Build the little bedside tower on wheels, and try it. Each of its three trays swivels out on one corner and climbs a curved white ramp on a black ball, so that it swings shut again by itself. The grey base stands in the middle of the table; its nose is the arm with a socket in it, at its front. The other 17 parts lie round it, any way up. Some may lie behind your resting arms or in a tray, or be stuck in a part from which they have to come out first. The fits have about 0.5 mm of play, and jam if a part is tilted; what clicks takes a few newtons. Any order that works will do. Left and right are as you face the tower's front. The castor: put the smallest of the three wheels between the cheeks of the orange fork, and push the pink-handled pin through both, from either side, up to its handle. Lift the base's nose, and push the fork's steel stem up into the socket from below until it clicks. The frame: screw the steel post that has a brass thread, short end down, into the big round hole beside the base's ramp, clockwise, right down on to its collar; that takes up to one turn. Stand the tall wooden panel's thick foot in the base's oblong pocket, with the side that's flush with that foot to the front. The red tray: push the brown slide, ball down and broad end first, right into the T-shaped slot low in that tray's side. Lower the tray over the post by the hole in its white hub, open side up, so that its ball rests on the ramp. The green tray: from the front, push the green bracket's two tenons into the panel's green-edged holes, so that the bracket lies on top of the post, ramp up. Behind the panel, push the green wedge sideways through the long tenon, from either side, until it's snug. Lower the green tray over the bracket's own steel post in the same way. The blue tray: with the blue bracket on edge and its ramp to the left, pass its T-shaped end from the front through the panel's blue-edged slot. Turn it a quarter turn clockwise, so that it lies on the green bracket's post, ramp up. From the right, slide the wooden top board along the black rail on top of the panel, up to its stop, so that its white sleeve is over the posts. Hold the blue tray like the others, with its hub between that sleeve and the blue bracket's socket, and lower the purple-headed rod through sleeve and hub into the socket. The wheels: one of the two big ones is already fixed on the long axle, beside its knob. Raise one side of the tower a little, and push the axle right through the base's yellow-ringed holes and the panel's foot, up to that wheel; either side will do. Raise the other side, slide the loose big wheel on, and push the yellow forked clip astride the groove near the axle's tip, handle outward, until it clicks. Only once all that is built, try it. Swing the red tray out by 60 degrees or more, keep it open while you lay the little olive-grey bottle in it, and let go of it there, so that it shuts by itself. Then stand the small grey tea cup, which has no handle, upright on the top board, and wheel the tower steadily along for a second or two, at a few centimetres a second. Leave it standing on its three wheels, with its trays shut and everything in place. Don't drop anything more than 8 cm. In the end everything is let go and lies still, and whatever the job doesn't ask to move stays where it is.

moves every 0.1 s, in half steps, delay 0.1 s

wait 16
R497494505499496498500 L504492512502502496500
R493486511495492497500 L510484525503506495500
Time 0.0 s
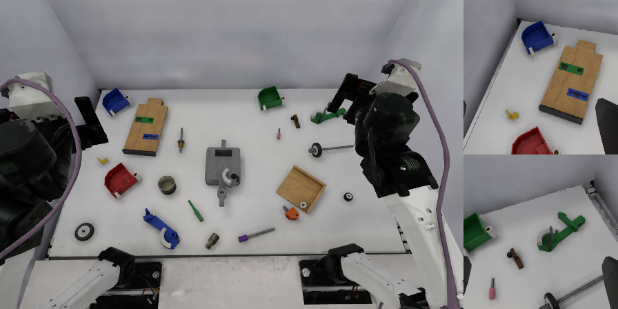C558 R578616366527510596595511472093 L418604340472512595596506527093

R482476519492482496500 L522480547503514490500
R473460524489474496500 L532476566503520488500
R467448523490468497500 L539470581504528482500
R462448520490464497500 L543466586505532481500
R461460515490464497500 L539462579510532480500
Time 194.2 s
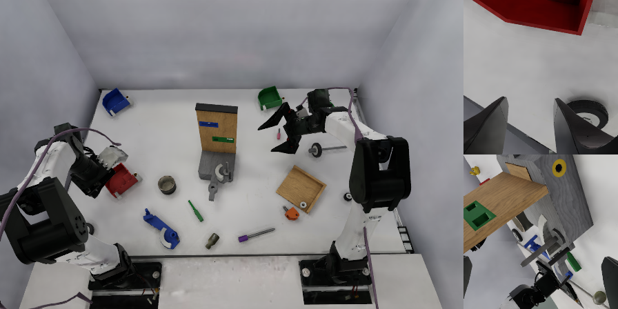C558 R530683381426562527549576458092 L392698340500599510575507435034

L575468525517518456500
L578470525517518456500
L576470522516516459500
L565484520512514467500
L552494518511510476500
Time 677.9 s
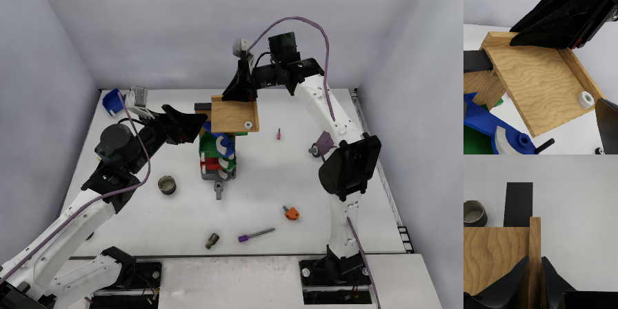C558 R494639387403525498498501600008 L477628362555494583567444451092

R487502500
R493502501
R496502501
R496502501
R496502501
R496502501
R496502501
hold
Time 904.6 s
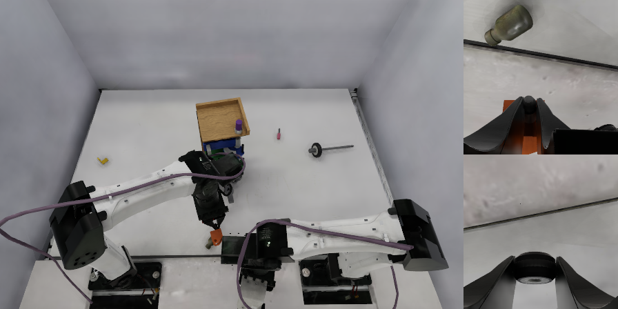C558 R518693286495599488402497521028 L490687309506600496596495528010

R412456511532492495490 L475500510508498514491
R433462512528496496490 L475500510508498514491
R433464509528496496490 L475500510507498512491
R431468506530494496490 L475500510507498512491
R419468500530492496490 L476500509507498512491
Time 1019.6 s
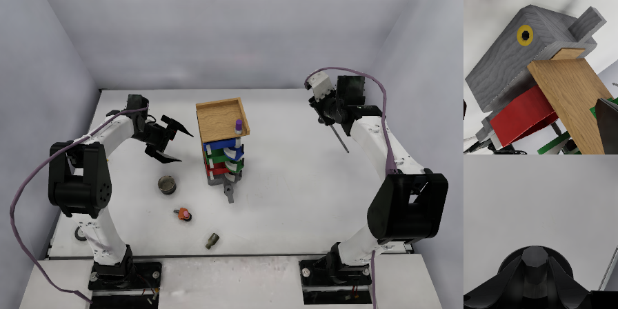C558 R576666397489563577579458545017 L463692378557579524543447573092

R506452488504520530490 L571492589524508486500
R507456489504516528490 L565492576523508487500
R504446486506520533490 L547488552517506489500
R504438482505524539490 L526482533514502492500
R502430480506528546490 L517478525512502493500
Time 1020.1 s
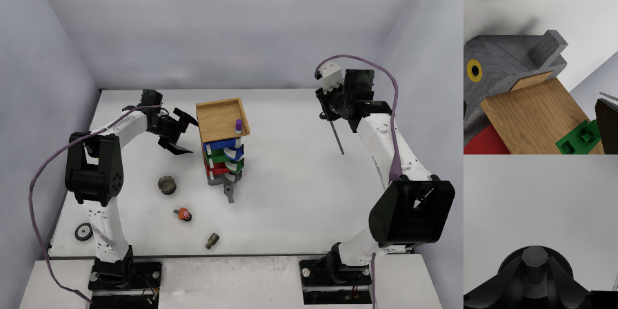C558 R577659396489560579589470535017 L472694388560575527543441568092

R501422479506530549490 L513480523512502493500
R498438481502530552490 L515480522512502493500
R495456484501530553490 L513480520512502493500
R490490490495530555490 L513482520511502494500
R486512498492532555490 L512482519511502494500
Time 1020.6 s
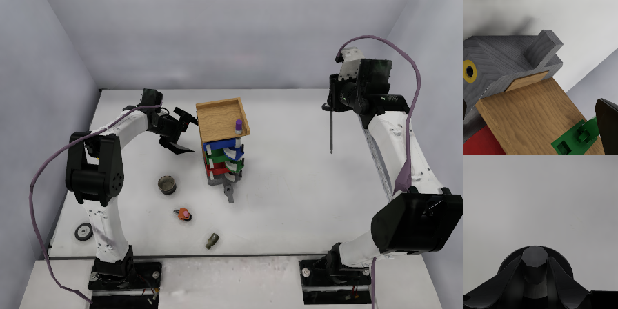C558 R576648394489555583598494517017 L472694389561575527543440568092

R483536511489532554490 L514482517511502494500
R482560519489532554490 L514482517511502494500
R480584526487532554490 L514482517511502494500
R476606531484532554490 L512482519511502494500
R476610534482534552490 L514482517511504494500
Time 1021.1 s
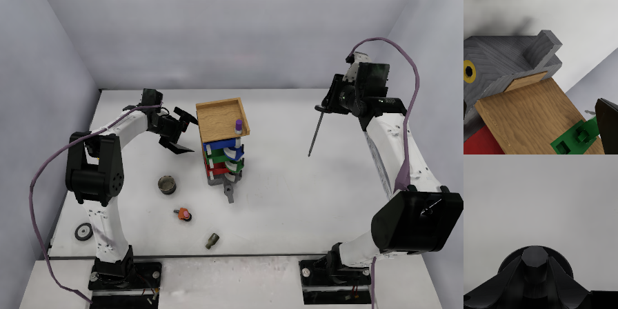C558 R574653394489556582597523497017 L472694389561574528543440568092

R475606533484536551490 L511484517509502495500
R472598529488536550490 L511484514509502495500
R473594527490536549490 L508486514508502497500
R477596523490538549490 L510488513508502497500
R479596522489538547490 L510488513508502497500
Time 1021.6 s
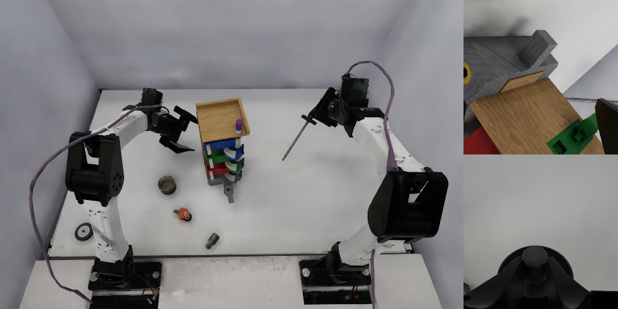C558 R569670397488562577585547475017 L472693389561574529542439567092

R478596517489540547490 L510488513508502497500
R477594513487540548490 L508488514508502497500
R478594507489540547490 L508488514508502497500
R481592505489542547490 L508488514508502497500
R483592501488542546490 L510488513508502497500
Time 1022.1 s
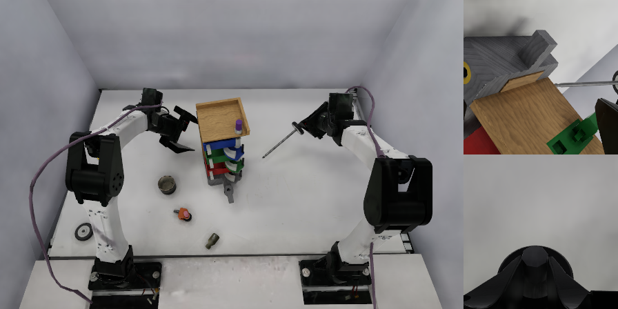C558 R565684398489566574565561455017 L472693389561574529542439567092

R483588498488540543490 L510488513508502497500
R489568499493532533490 L507488512508502497500
R492560496494530531490 L506490511505502496500
R493552495495526527490 L505492509505502496500
R493552495494524525490 L506492508
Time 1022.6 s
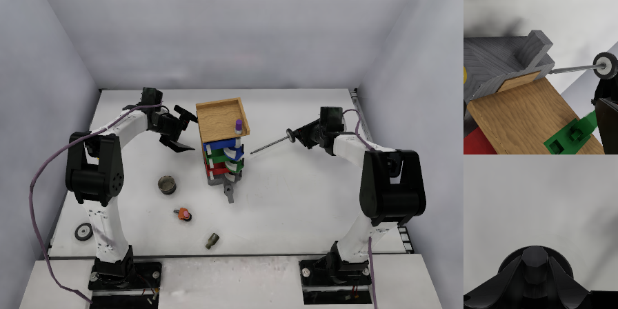C558 R562696397490569572538569439017 L472692390562573529542438566092

R493556491492522522490 L507496505
R495548491494516515490 L507496505
R494540489494512512490 L507496505
R491536489496510508490 L505496506
R487536487496508508490 L505496506
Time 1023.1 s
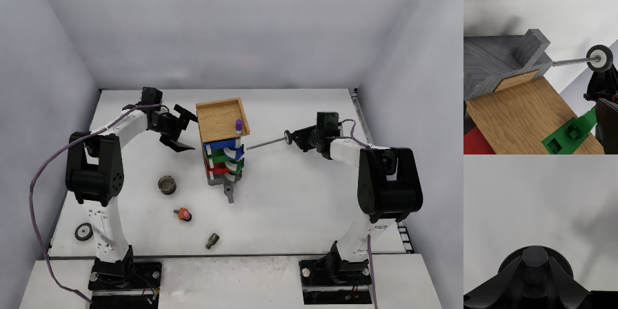C558 R560700397490569571525571434017 L473692390562573529542437566092

R485540484495508507490 L505496506
R486542483493508508490 L505496506
R492540486495508507490 L505498506
R499536488495506504490 L503498508
R503534488495504504490 L503498508
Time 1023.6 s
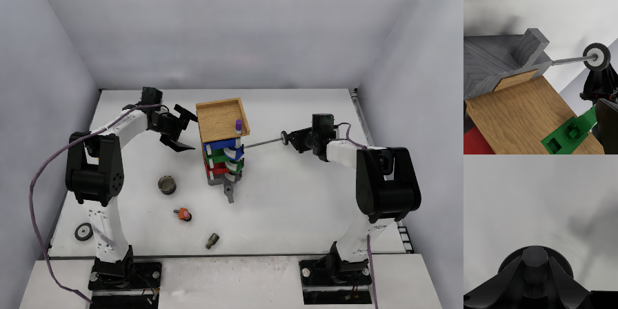C558 R557701397490569571521572433017 L473692390562572530542437566092

R503532488496504501490 L503498508
R503532488 L505498506
R503532488 L504498505
R503532488 L504498505
R503532488 L502498506
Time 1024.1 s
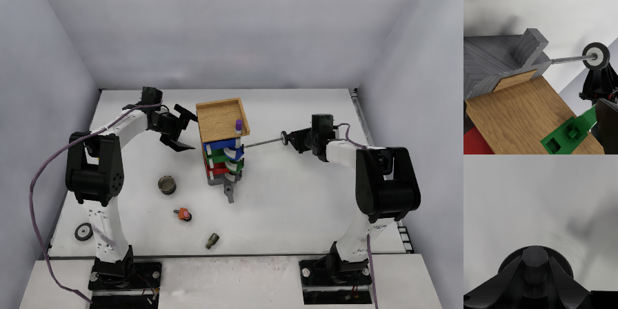C558 R557702397490569571520572433017 L473692391562572530542437566092

R501530489 L504498505
R502520493 L504498505
R500506500 L504498505
R500496503 L502498506
L504498505
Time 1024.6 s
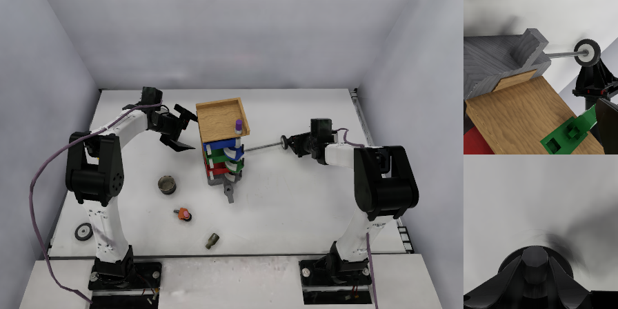C558 R558706395491571570519570431017 L473692391562572530542437566092

L504498505
L504498505
R494498499 L504498505
R488498501500500503490 L504498505
R483498501 L504498505
R481498502 L502498506
R482498504500500503490 L501498504
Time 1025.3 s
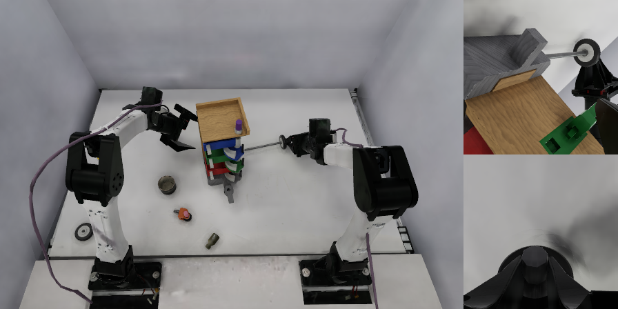C558 R556706395490571570519570431017 L473692391563572530542437565092

R484498505
R489498506
R495496507
R498494507
R501492507
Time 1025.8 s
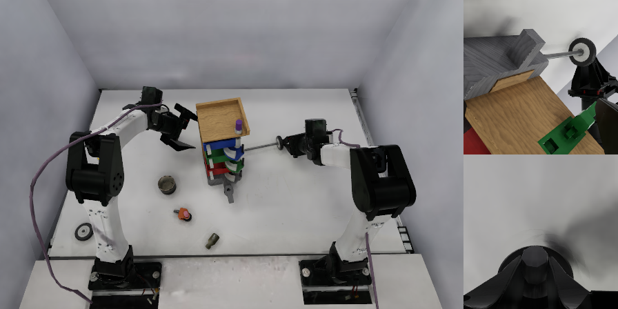C558 R553706394489571569518570431017 L473691391563572530541436565092

R501492507
R501492507
R501492507
R501494507
R501492507
R501492507
R501492507
R501492507
R501492507
R499494506
R501496504
hold
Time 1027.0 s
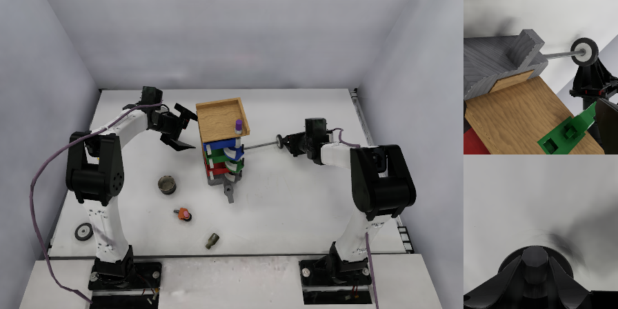C558 R553705395490571570518571431017 L473691391563572530541436565092

hold
hold
hold
hold
hold
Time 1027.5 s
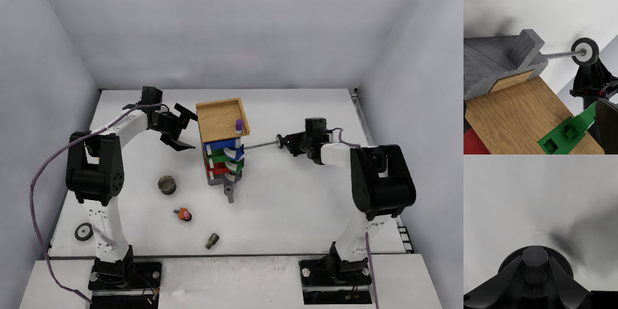C558 R553705395490571570518571432017 L473691391563572530541436565092

hold
hold
hold
hold
hold
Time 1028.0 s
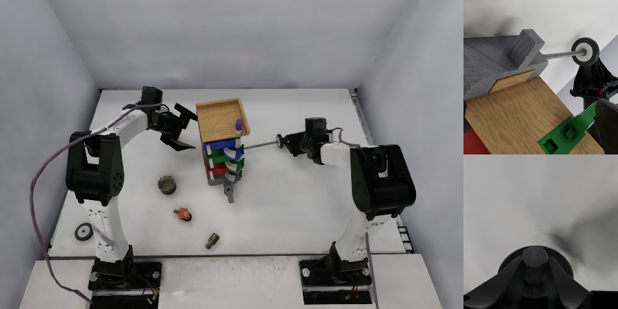C558 R553705396490571570518571432017 L473691391563572530541436565092

hold
hold
R499504498
R498506497
R499506498
R500504497
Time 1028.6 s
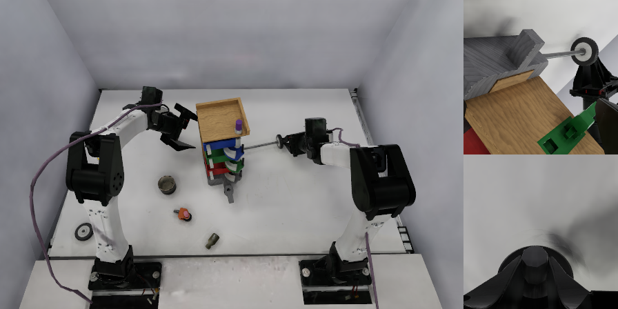C558 R553706395490571570518570431017 L473691391563572530541436565092

R500500500
R500496500
R500496500
R500496500
hold
R500496500
R500496500
R500496500
R500496500
R500496500
hold
R500496500
R500496500
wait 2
R497496500
R494496499
R492496499
R490496497
R488496497
R488496497
R488496497
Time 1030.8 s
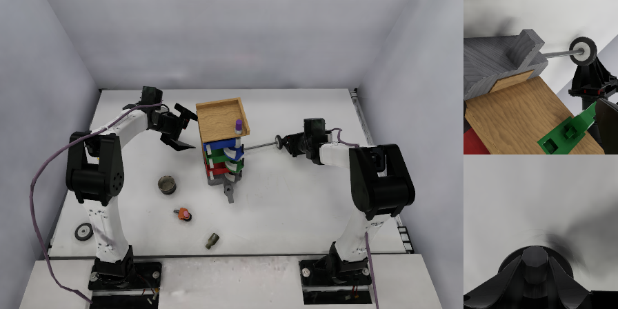C558 R553706395489571569519570431017 L473691391563572530541436565092

R488496497
R488496497
R488496497
R488496497
R486496496
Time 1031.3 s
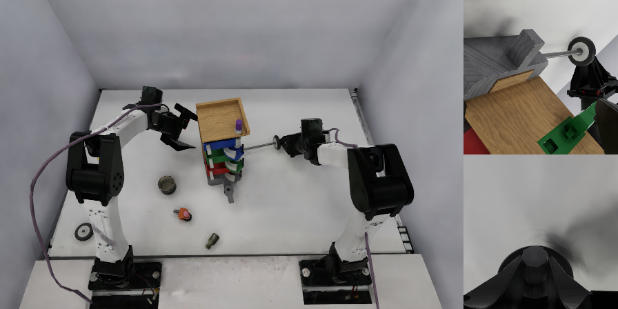C558 R551706395489571569519570431017 L473691391563572530541436565092

R485498497
R483496495
R488498497
R492498496
R496498498
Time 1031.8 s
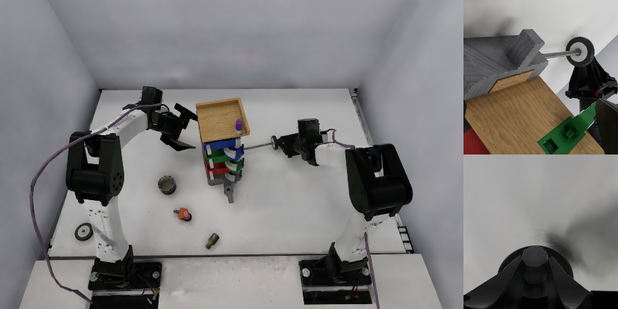C558 R549706395489571569519570431017 L473691391563572530541436565092

R498498497
R498498497
R499498498
R498498497
R498498497
R498498497
R498498497
R499498498
R499498498
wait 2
L498492501501496504468
L496482501502494509468
L488458501504486518478
L483436501504480528500
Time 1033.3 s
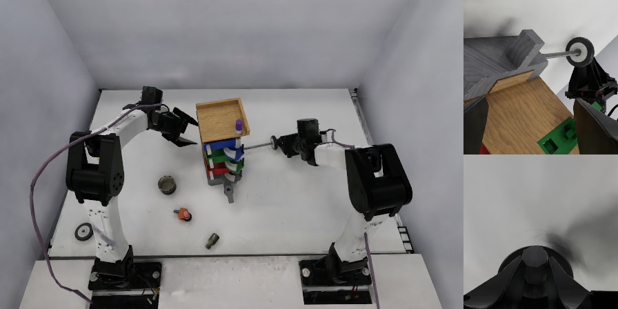C558 R548706394490571569519570431017 L473691391562572530542436565061

L469402494506470536480
L458374485511462543479
L442362472513456546485
L431366461512452547500
L428380445508450549500
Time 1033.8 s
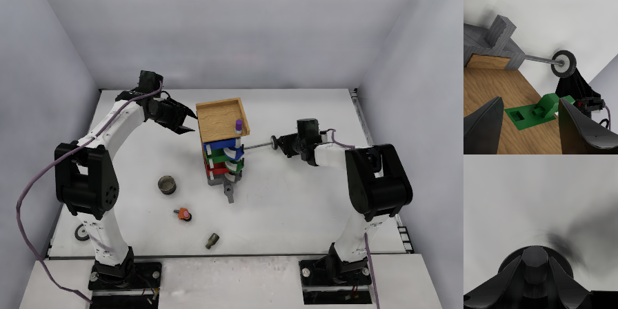C558 R548706394490571570519570431017 L470673391544579544543439566040

L428394435506448549500
L427402417506448549500
L424402407508446549500
L439408397513454546500
L457414391518464542500
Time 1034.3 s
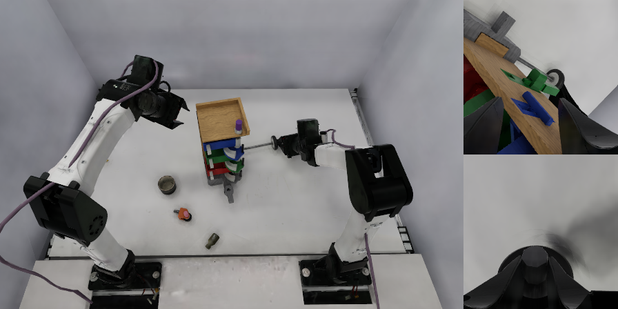C558 R548706394490571570518570431017 L465651380514581557542443571040

L481436398519478534500
L492454409519486528500
L499468422519490524500
L491486443513490520500
L490492442515492519500
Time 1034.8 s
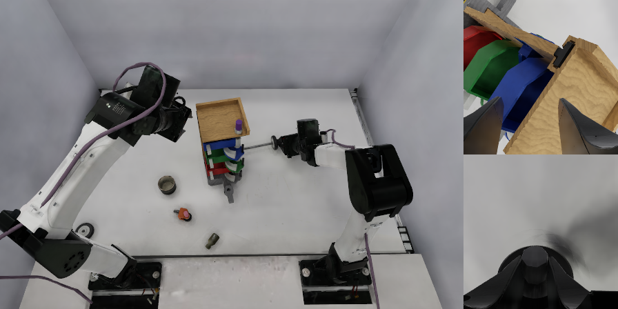C558 R548706394490571570518570431017 L471638361505573568547439563040

L489492437516494518500
L493484427521496517500
L490480439518496514500
L493498449516496518500
L501524456514496524500
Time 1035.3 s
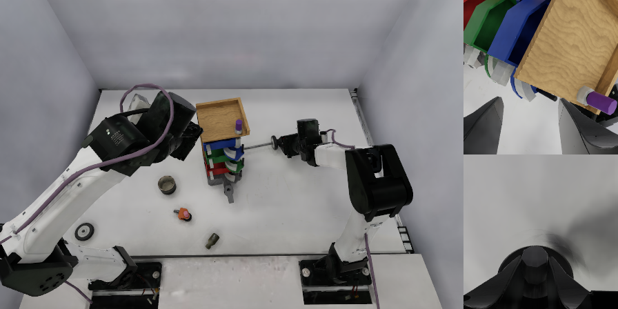C558 R548706394490571570518570431017 L478633348509567574553434553040

L498534466511496527500
L504552476508496529500
L500562497506492533500
L508580504504492540500
L509572505503494536500
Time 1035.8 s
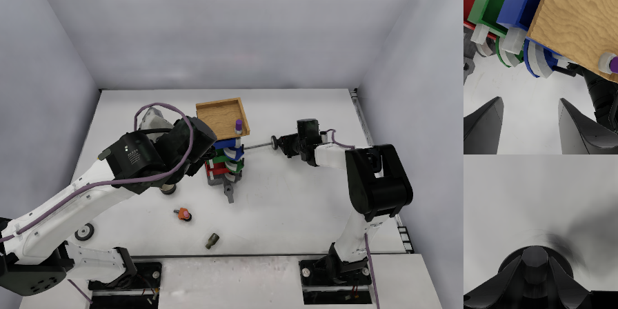C558 R548706394490571570518570431017 L485639341507566575562439548040

L508574501504496538500
L504570499509496537500
L509576495511500540500
L506568498510498535500
L503568498511500537500
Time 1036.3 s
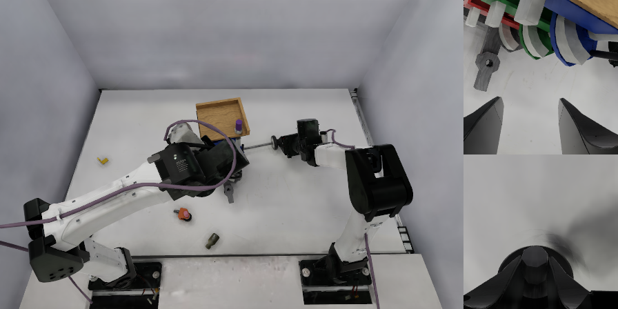C558 R548706394490571570518570431017 L493654338499569572575453546040

L505564496516500536500
L508572491517502540500
L501560494514502534500
L498560494517502535500
L493558491520504535500
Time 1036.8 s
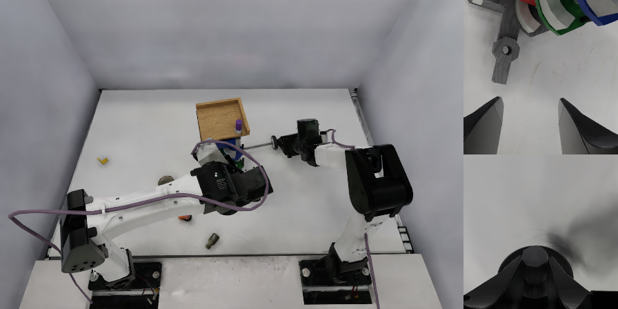C558 R548706394490571570518570431017 L500667333493569572585466540040

L496566485524508540500
L496568482522510541500
L492560486523508538500
L487548493524508534500
L484544492526508533500
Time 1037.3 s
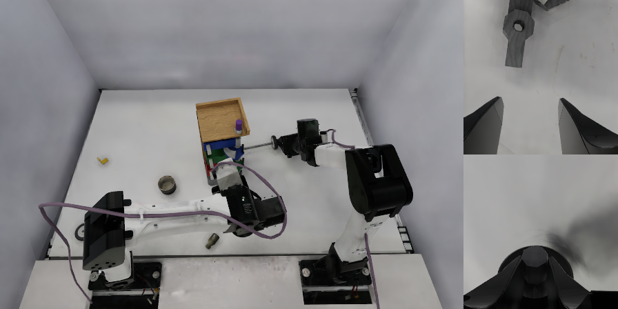C558 R548706394490571570518570431017 L504680326488565575593481532040

L479550493526510536500
L481548495527512535500
L477544500526512533500
L477532506528510529500
L475518520526506523500
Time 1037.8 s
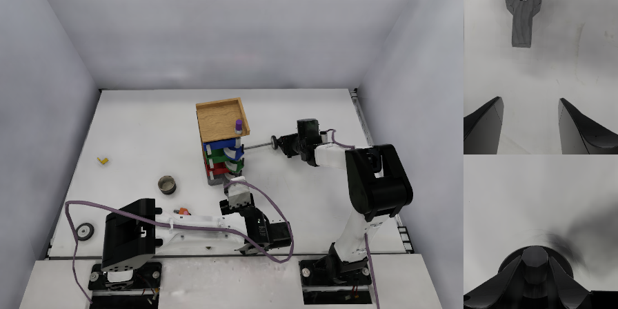C558 R548706394490571570518570431017 L505692321485560579597493524040

L474508531522504518500
L471502538520502515500
L470500539520502515500
L467498542520502515500
L465498543520502515500
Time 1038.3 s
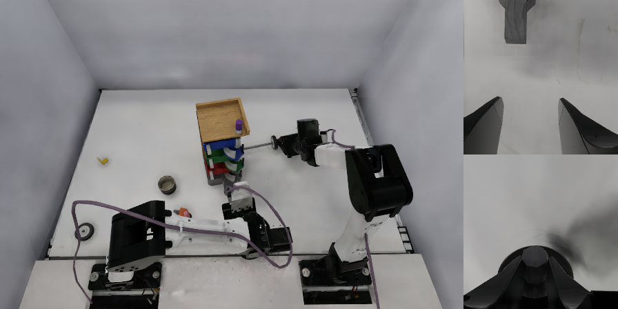C558 R548706394490571570518570431017 L506696322486558581598494521040

L467496542518502516500
L469490538520500515500
L469484532518500514500
L467484526518500514500
L466486524518500516500
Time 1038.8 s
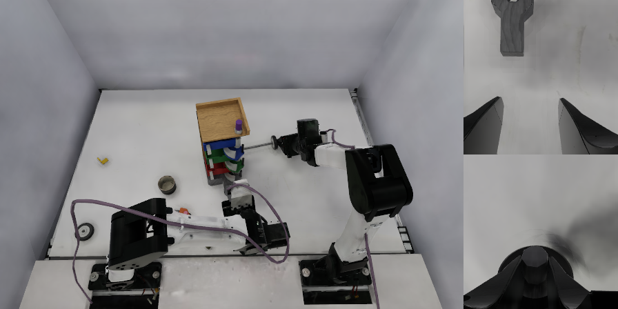C558 R548706394490571570518570431017 L506698324487557581598494520040

L466484524518500516500
L466482524517498515500
L466484524517498515500
L466484524517498515500
L466484524517498515500
L466482524517498515500
L466482524517498515500
L466484524517498515500
L466484524517498515500
L466482524517498515500
L500500500500500500500
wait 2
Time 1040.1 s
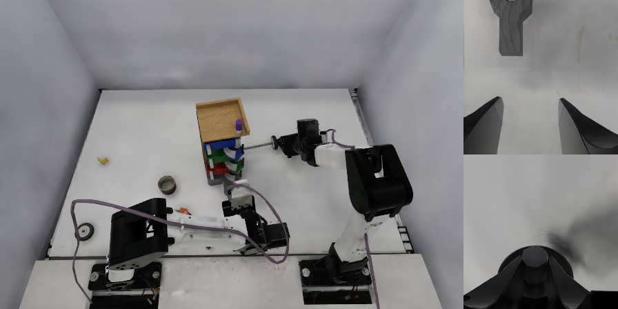C558 R548706394490571570518570431017 L507698324487558581598494520040

L494494505
L492494506505500503500
L497498502501500502500
L497500500
hold
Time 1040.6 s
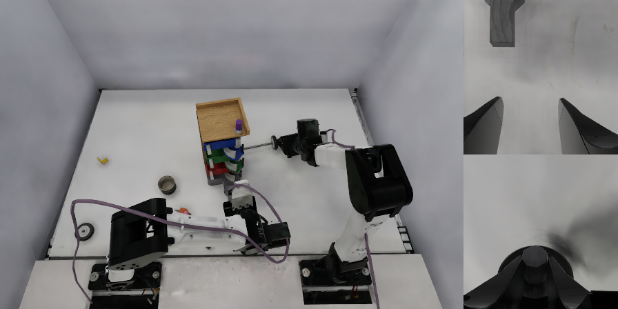C558 R548706394490571570518570431017 L508699323489560579598492520040

L494498502
L494496505
L492496506
L492496506505500503500
L491496505505500503500
L491496505504500505500
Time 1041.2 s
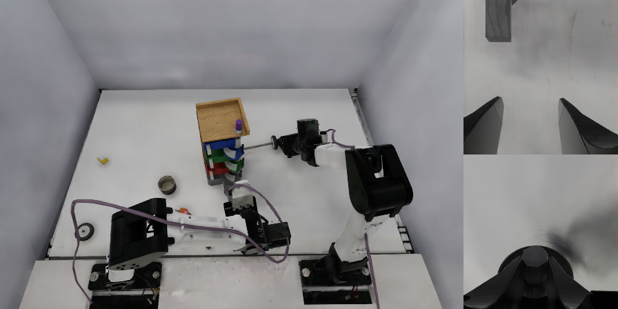C558 R548706394490571570518570431017 L509700323490561578598491520040

L488496504505500506500
L487496506505500506500
L488494507505500506500
L487494506505500506500
L488494507505500506500
L488494507508500507500
L488494507508500507500
L477488513511500511500
L469484519516498513500
L465482523518498516500
L465482523518498516500
L461480525521498517500
L458478528522498518500
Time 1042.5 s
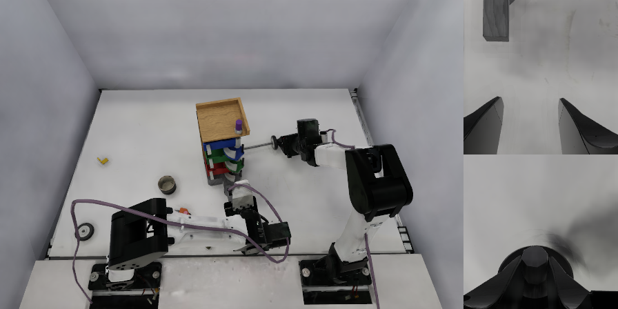C558 R548706394490571570518570431017 L509700323490561578598491520040

L454478529523498523500
L450476530523498523500
L448478531524498524500
L451480528520498522500
L453482524519498521500
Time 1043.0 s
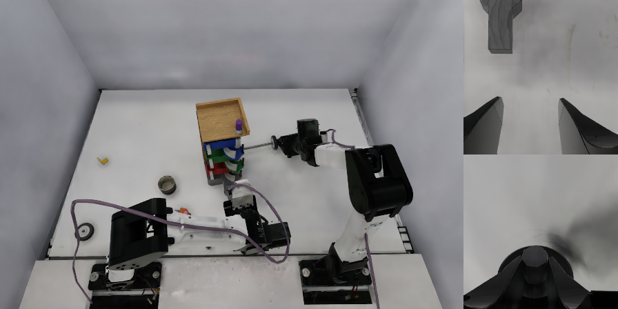C558 R548706394490571570518570431017 L508698325489557581598492519040

L453486522516498520500
L455486520516498520500
L455486520515498519500
L456486519515498519500
L458488521515498519500
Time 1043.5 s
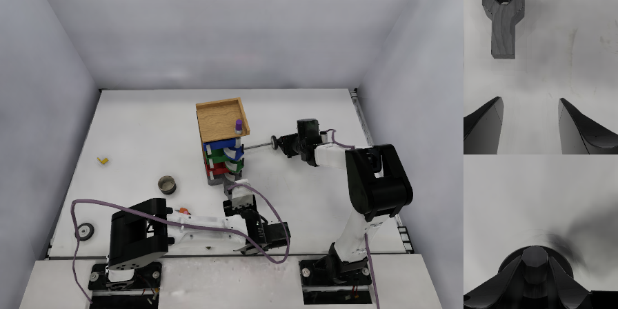C558 R548706394490571570518570431017 L507698325488556582598492519040

L458488521515498519500
L458488521515498519500
L459488519514498517500
L459488519514498517500
L462488517512498516500
L470486516511500514500
L471486515513500513500
L471486515511500511500
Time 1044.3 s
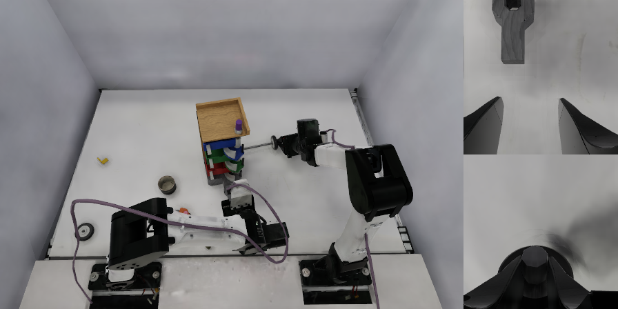C558 R548706394490571570518570431017 L506698326486555583598495520040

L474486515511498511500
L476484514510498510500
L477484516510498510500
L478482515512498509500
L478482515512498509500
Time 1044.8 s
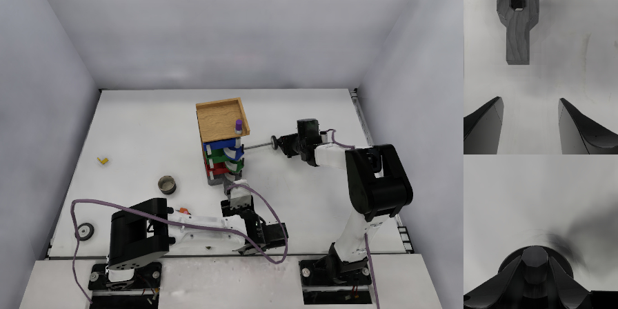C558 R548706394490571570518570431017 L505698326486554583598496519040

L478482515512498509500
L480484516512498509500
L481484515511500507500
L481484515511500507500
L481484515511498507500
L481484515511498507500
L481484515511498507500
L481484515511498507500
L481484515511498507500
L481484515511498507500
L475478520511498507500
L469472525511498507500
L472476519508500504500
